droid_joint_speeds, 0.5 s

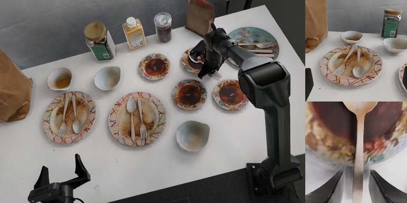R joints 20 130 -96 -8 60 -23, 448 -280 18, 4 -11 -99, 50 -86 11, 30. L joints 1 -2 0 4 16 -6, 182 312 177, 98 7 -19, 8 -100 4, 100. Camera -19 -13 838, 44 1 -90, -23 -97 -12

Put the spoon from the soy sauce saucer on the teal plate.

[0.00, 0.01, -0.01, 0.00, 0.02, -0.01, 0.74, 0.00, 0.00, 0.00, 0.00, 0.00, 0.00, 0.00]
